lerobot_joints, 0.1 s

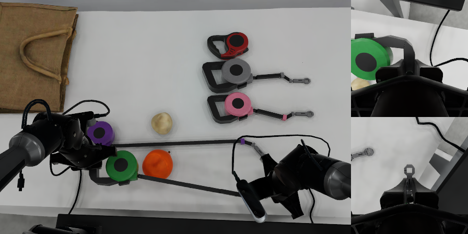R joints 39 92 -34 3 40 -74, 143 -154 89, -4 -2 -100, -90 -43 4, 8. L joints -9 84 -35 2 49 -19, 186 282 123, -4 2 -100, -17 99 2, 19. Camera 10 15 864, 38 9 -92, 5 -100 -7
{"right_j1.pos": 38.8, "right_j2.pos": 92.0, "right_j3.pos": -34.0, "right_j4.pos": 3.2, "right_j5.pos": 39.5, "right_j6.pos": -74.3, "right_grip.pos": 9, "left_j1.pos": -8.6, "left_j2.pos": 83.6, "left_j3.pos": -34.8, "left_j4.pos": 2.5, "left_j5.pos": 49.1, "left_j6.pos": -18.8, "left_grip.pos": 19}

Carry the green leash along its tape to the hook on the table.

{"right_j1.pos": 35.2, "right_j2.pos": 90.0, "right_j3.pos": -32.6, "right_j4.pos": 2.5, "right_j5.pos": 39.1, "right_j6.pos": -72.9, "right_grip.pos": 0, "left_j1.pos": -17.6, "left_j2.pos": 84.1, "left_j3.pos": -36.3, "left_j4.pos": 1.7, "left_j5.pos": 48.7, "left_j6.pos": -29.8, "left_grip.pos": 0}
